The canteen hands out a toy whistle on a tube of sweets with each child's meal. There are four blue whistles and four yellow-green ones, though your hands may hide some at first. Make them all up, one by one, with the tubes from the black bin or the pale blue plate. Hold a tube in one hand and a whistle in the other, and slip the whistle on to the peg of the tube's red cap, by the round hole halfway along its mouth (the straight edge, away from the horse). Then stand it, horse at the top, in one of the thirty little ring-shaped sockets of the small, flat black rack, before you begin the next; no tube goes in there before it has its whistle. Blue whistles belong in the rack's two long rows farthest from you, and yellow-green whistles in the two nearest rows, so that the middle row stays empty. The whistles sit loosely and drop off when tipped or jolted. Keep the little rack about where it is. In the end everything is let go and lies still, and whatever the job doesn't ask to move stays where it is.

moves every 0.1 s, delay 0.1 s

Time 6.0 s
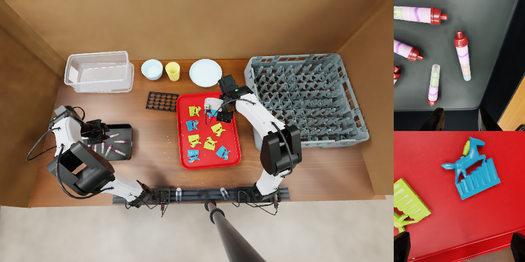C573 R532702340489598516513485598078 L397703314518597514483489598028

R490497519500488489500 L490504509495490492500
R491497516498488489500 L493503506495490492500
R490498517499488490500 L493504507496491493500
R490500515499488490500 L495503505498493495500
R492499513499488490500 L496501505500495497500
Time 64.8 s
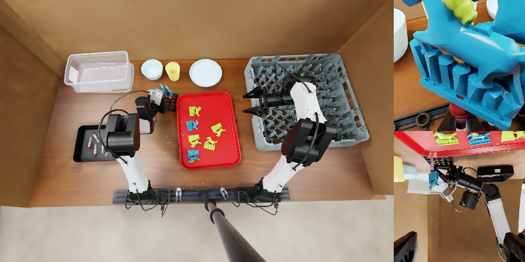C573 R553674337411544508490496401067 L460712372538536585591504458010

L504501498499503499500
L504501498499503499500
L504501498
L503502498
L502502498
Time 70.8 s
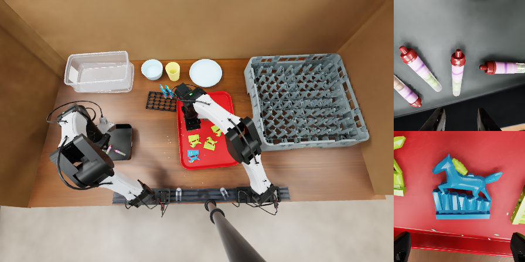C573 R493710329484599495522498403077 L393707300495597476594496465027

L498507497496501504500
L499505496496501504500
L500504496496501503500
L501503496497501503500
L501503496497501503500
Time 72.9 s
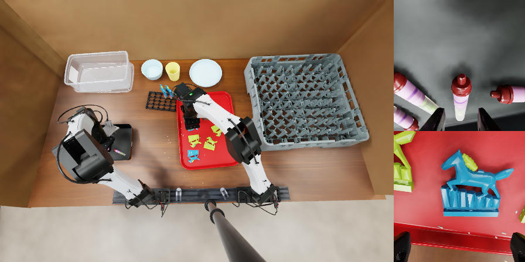C573 R492710331482598497522501403078 L392716299489595472593500462027

R505523490497498498500 L500505500
R505521490497498498500 L500505500
R505520490497498497500 L500504500
R505519491497498498500 L500504500
R505516491497498498500 L500503501
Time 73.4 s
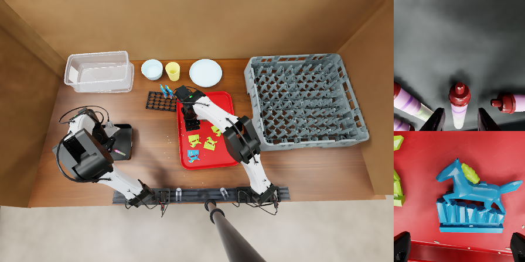C573 R492716331483598497523501403078 L392718299489595472593500462027

R505516490497498498500 L500505501
R505516491497499498500 L500506500
R505515491497499498500 L500505500
R505513490497499498500 L500503500
R505511491497499498500
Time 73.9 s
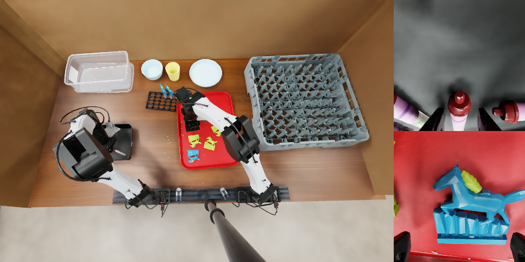C573 R492718331483598497523501403078 L392719299489595472593499462027

R505509491498499498500
R504509491498499498500
R505509491497499498462 L500501500500502499479
R503506493498499499462 L500501500500502500479
R501503495499499499482 L500501500500501500492
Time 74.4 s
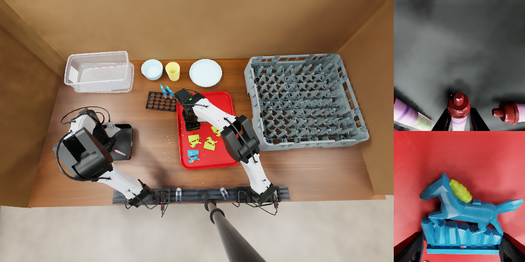C573 R493720330484599495523499403056 L392720299489595472592499461012

R502503496499499499487
R502503496499499499487
R502503496499499499487
R502503496
R502503496
R502503496
R502503496
R502503496
R502503496
R502503496
R502503496
R502503496
R502503496
R502503496
R502503496
R502503496
R500491499501500501490 L497490503504500502500
R498478501504500503490 L495480507507500505500
R498475501507496504490 L497471507508501503500
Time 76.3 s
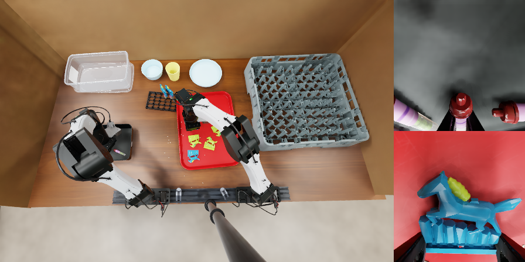C573 R493720329484599495524499403054 L392720299489595472592499460010

R498472503511493505490 L499463505508501501500
R498468505516489506490 L504459506510504496500
R499465506520486507490 L508458507513505492500
R501463507522484507490 L512459511516507490500
R503462507523483506490 L516460512517507489500
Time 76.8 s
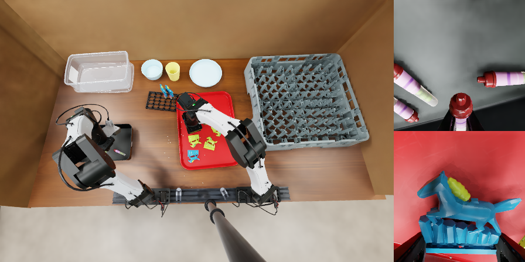C573 R493718327479598502533509406054 L394712298490597477590499456010

R505464507523483506490 L522462513518508488500
R506465506523482505490 L526464513518508487500
R507465504523482505490 L531466512518508486500
R507464504524482505490 L536469511517508486500
R507463504524483505490 L541473509517508485500
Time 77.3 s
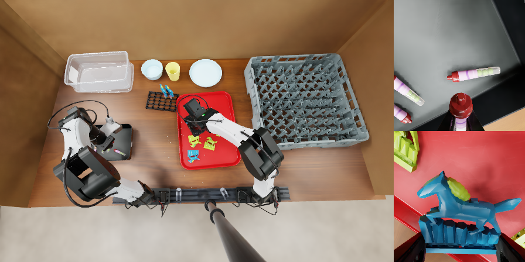C573 R495712326467592521552536423054 L403702300504600493584493446010

R508463505524483505490 L547477507516508484500
R509464505523483505490 L552479507516509484500
R510465504523483505490 L554480508515508484500
R507470505517488504490 L540482506512506487500
R507470505516489504490 L541483506512505487500
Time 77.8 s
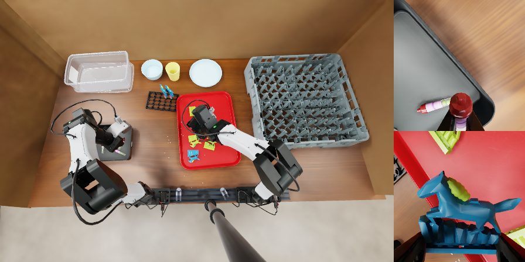C573 R497705324456583535565556448054 L418697302520598507576489437010

R507469506518488506490 L545484505512506487500
R507470506516490505490 L540485505511505489500
R507469505516489505490 L540484507512504488500
R506468505518487506490 L543485507512504487500
R506470505516489506490 L539486506510503488500
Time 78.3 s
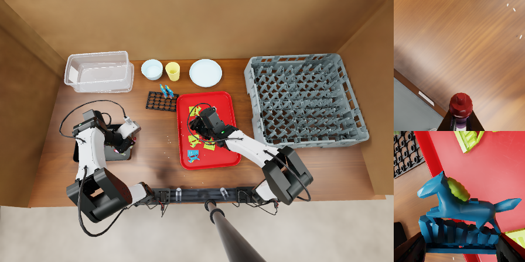C573 R499702323447575540569565468054 L432696302532594513569486429010

R506470504516488506490 L542485506511503487500
R505469503518487506490 L545486507511503486500
R505471503516489506490 L540486505509502487500
R505470502517488506490 L541486505509502486500
R505470501518487506490 L545486505510502485500
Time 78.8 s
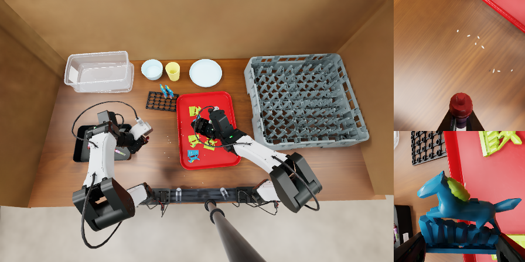C573 R501698322438566543569572488054 L445695303542589518561486422010

R505472502515489505490 L540486503508502486500
R505471501517488506490 L542485503507502485500
R504470501519486507490 L544486505508503485500
R504472501516488506490 L539487502507502486500
R503472500517487506490 L540487500506502484500
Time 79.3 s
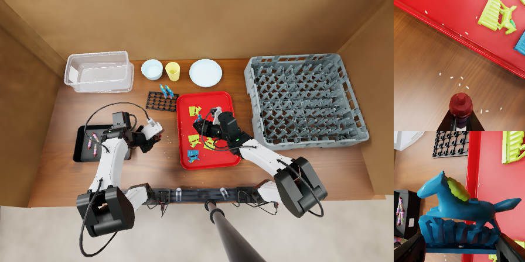C573 R503694320428555542565575512054 L461696306554580525553490416010

R503471500519486507490 L544487501507504483500
R504473500516489506490 L537487499504503485500
R503474499517487505490 L538486498503504485500
R503472499520485506490 L541486501506504484500
R503471499523483507490 L546487501507506482500
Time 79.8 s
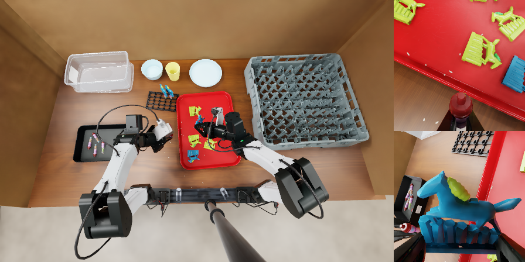C573 R504691319420546539558575531054 L472696307564572528547492412010

R503474497523482507490 L546489498505507481500
R501479496522481507490 L543489498503507481500
R500484496520481506490 L539492496501508482500
R500490496514486504490 L526495493497506486500
R500489496514486504490 L523495494497506487500
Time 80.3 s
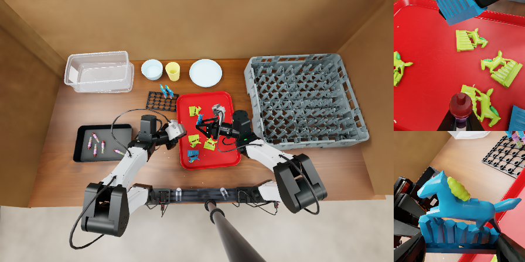C573 R504685319409529530542566562054 L490695311579553532537501407010

R500488498515487504490 L522492497500506487500
R501489500515488504490 L521492496500507488500
R499488502513491504490 L518494495497506491500
R498488504511493504490 L515493497497505492500
R497488505509495503490 L513492498498504493500
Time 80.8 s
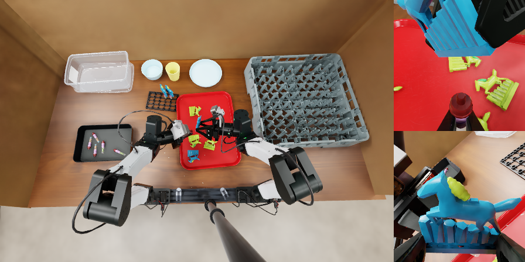C573 R503685316405522520529558576054 L497695312585543530532502405010

R497488506507496503490 L512492499498504494500
R497486507508496503490 L512493498497504495500
R496486508508496503490 L512493500498504495500
R496485509508497503490 L511490501499503495500
R497483510508498503490 L508489500499503495500
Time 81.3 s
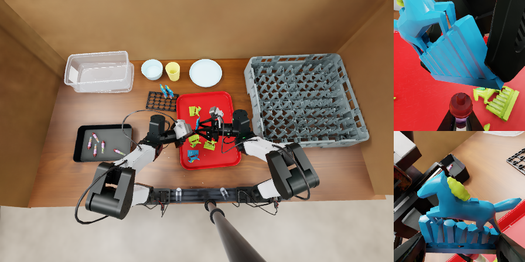C573 R503687315404521516525556579054 L500696313587540528530502405010

R498481511507499503490 L506489500498502496500
R498481511506499503490 L505489500498502496500
R498481512506499503490 L505489500499502496500
R498481512506500503490 L505489500499503496500
R499486508505500502490 L504490500500502497500
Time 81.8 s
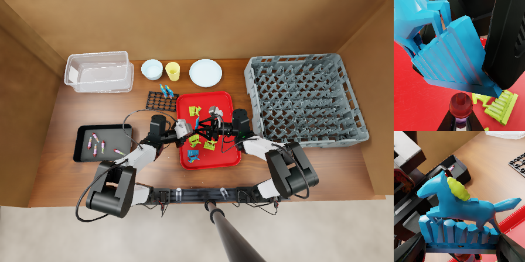C573 R502685316403520515523553581054 L501695313588539527530500405010

R500492504 L503491501
R501495503 L502493501
R501496503 L501495502
R501497502 L500496501
R501498502 L500498501
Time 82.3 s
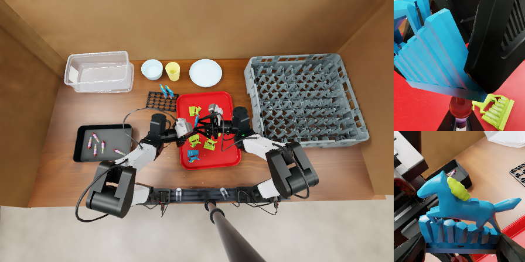C573 R501683317403518515522551583054 L502693313589537526528499404010

R501498501
R501498501
hold
hold
hold
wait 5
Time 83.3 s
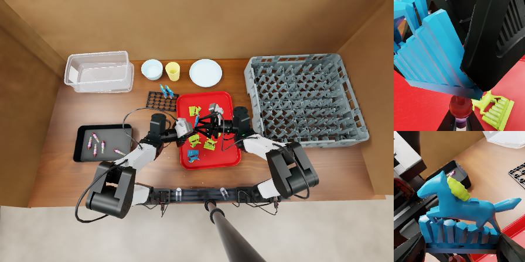C573 R502682318403518515523551583054 L502693313589537526528499404010

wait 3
L498499502500498500500
L497497504500496500500
L497497505500496500500
L498498505499497500500
L499500506
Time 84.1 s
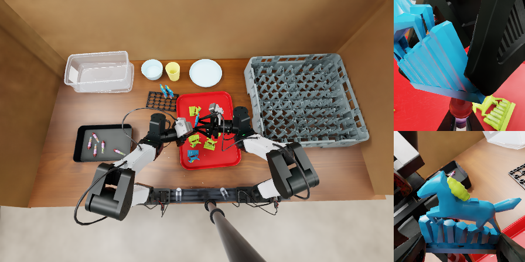C573 R502682318403518515522551583054 L502692314589537527529500404010

L499499508
L500501508
L500503508
R500503498 L500504509498498501500
R499504498 L500505509498498501500
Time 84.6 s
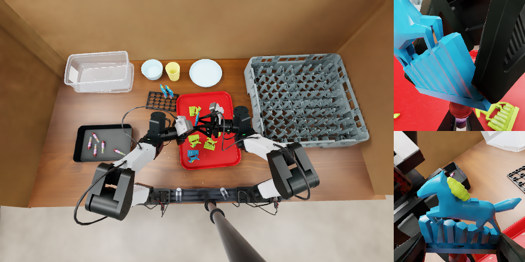C573 R502681318403517516523550583054 L502690315589536528530501404010

R499504497 L500504509
R499504497 L499504508
R500503497504498499490 L499503508
R500503497510497498490 L499503507
R500503497515496498490 L499502507
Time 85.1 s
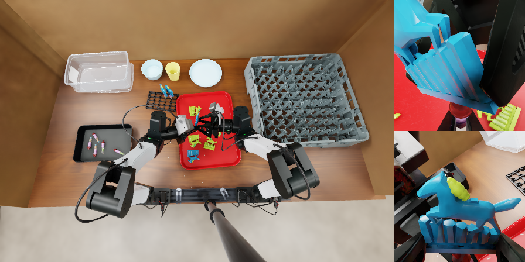C573 R502681319403518517523548585054 L503691316589536528530500404010

R500503497518496497490 L499501507
R500503497519495497490 L499501506
R500504497519495497490 L499501504
R499504497519495497490 L500500503
R499504498520496497490 L500500503
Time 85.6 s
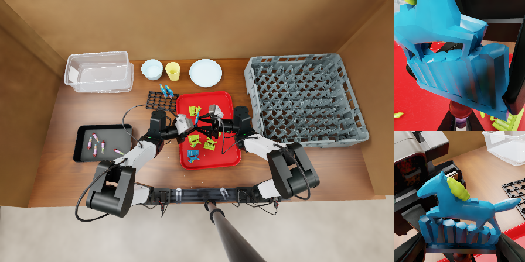C573 R502681318403517516521529593054 L502691317588537529531501405010

R500504498520496497490 L500500502
R500505499520496496490 L499501499
R500505498514497497490 L499503498
R500504498508498498490 L499503498
R500504499503499499490 L499503498
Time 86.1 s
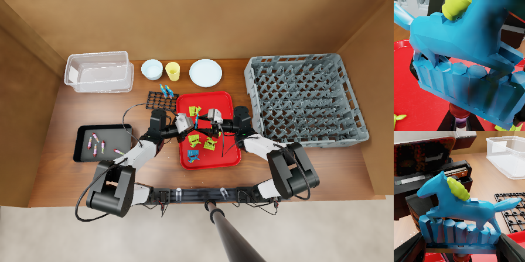C573 R502681318403517516517504599054 L503690318588537529531501405010

R500504499 L499503498
R500504498 L499503498
R500504498 L499503498
R500504499 L499503498
R500504499 L500503498
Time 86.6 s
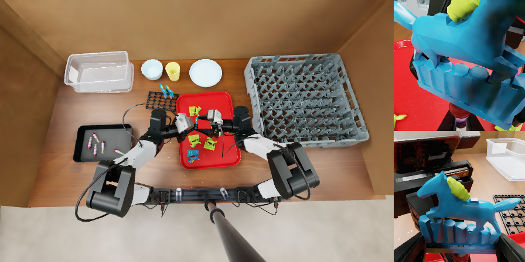C573 R502681318403517516516501599053 L503690318588537529531500405010

R500504499 L500503498
R500504499 L500503498
R500504499 L500503498
R500503499 L500502498
R500503499 L499502498
R500502499 L499502498
R500502499 L500502498
R501502499 L500502498
L500501498
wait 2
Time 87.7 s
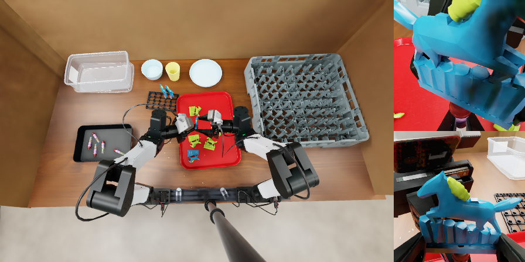C573 R502682318403517515516502599053 L502691318588537529531500405010

hold
hold
R500500500500500500515
R500500500500500500515
R500500501500500500511
hold
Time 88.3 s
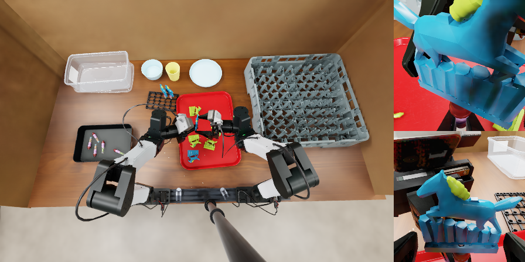C573 R502682318403518515516502599067 L502691317588537529531500405010

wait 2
R507497500
R514497499
R523496494500502500500
R527493489501503499500
R520490488499507496500
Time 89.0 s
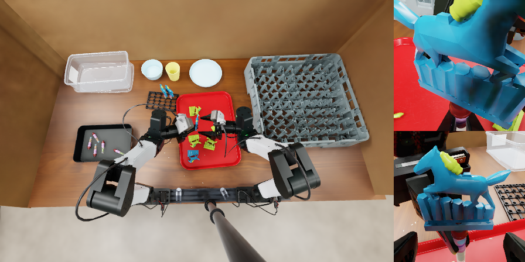C573 R507685317403520516518507598067 L503691317588537529531500405010

R512491490497511494500
R507495493496515491500
R505499496494519490500
R502502496493520489500 L496500502
R501504497491522489500 L492501503
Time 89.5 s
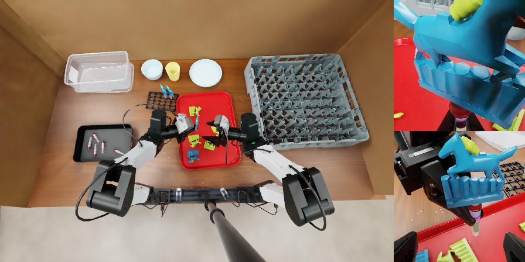C573 R511684311409532526532513594067 L502691317588537529531499405010

R501506497490523489500 L487501508500498500500
R501507497490524489500 L483501513502497500500
R501508497490525489500 L481502518502492500500
R501508498490525489500 L480504520502488500500
R501507499491526489500 L475507526500483501500
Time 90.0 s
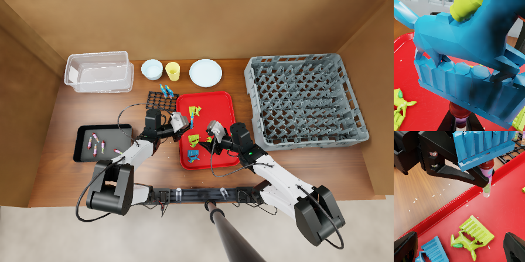C573 R508690304423552537553520582067 L497691321587536534536500407010

R500503501492527490500 L468514529497478501500
R499491509498522495500 L474513525496482501500
R497485512500521497500 L473515526495481501500
R495488508498521496500 L470514529496480501500
R494489506498518497500 L472513527496482501500
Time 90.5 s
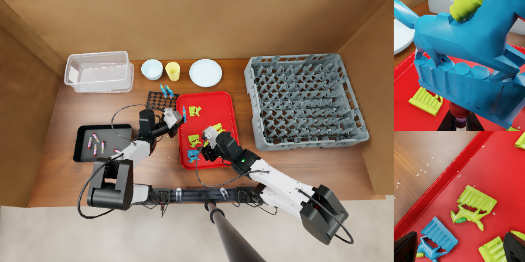C573 R508697299442569543572520566067 L488692329579535550553501415010

R493491506497519497500 L470515528496481501500
R492493505496520495500 L468514532497480501500
R491491505497517497500 L471512528497483501500
R490491505498519497500 L469511531498482501500
R490492503497520497500 L467506537500480501500
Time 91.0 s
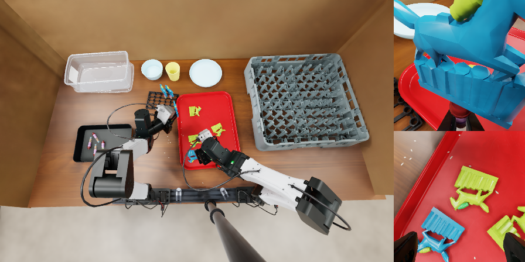C573 R506701296458580544584516551067 L479697338568537563568499427010

R489491504498517498500 L471504535500482501500
R489492505498519498500 L469504537500481501500
R488493503497520497500 L466504541501479501500
R487492503499517498500 L469504536501481501500
R487492503499518499500 L467505537501481501500
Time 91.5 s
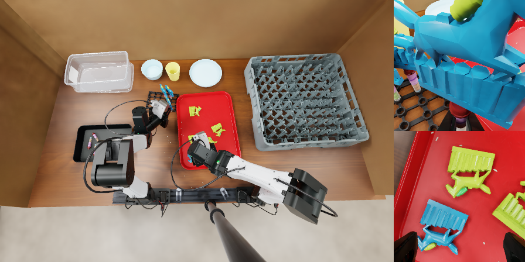C573 R504704293476588541593509534067 L470700348555538574581499441010

R487493503497519497500 L466506539501480501500
R487493504498516499500 L469504536501483500500
R486493504499515500500 L471505533501487500500
R489492503500514499500 L473504531501491500500
R487493503500513499500 L475504531502493501500
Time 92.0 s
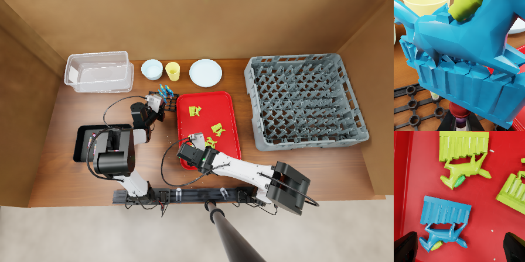C573 R502707291491593535598503517067 L461704358543539582589498454010

R488493504501512499500 L479503527502495501500
R490491505502509501500 L485502520501497501500
R489494504503507502500 L489502516
R489496503503506501500 L491502515
R489498502503505501500 L492503514
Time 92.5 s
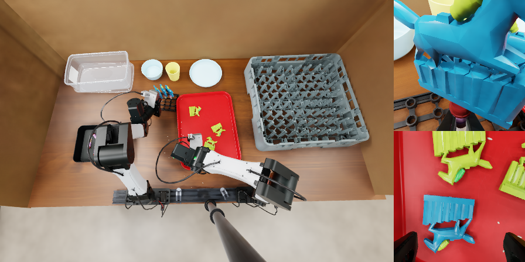C573 R501708290498595532600499507067 L456705364540539583591498458010

R489498502503505501500 L492503514
R489496503503504501500 L492502513
R488497503503504501500 L492503514
R489496503503504501500 L492503513
R490494504503503501500 L493502511
